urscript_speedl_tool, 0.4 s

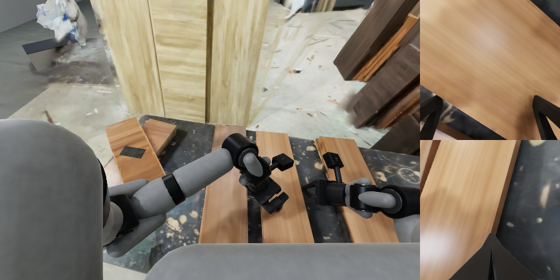R 289 564 335, -42 72 55, 90 40 15, 0. L 166 560 308, 43 90 3, 47 -20 -86, 90. Base. Camera 608, 0 72 70, 100 1 0

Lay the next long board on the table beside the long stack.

speedl(in_tool([-0.021, 0.008, 0.039, 0.03, 0.02, -0.03]), a=5) # right
rq_move(255) # right
speedl(in_tool([-0.005, 0.004, 0.046, -0.04, 0.04, 0.02]), a=5) # left
rq_move(0) # left
set_base([0.000, 0.000, 0.000])
